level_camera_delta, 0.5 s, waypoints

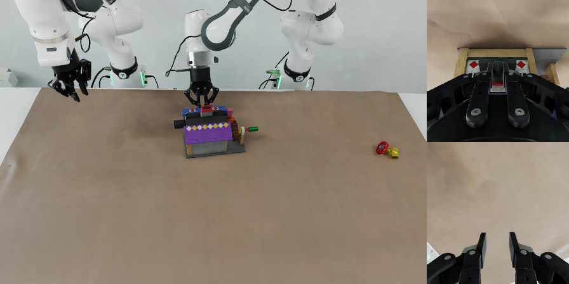R -390 601 626, -1 100 0, -50 -1 -87, 32. L -17 773 728, 9 83 -55, 99 0 15, 17. Camera 853, 2 80 60, 100 -3 0

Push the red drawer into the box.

R500500501501501500499 L502500482498502500483
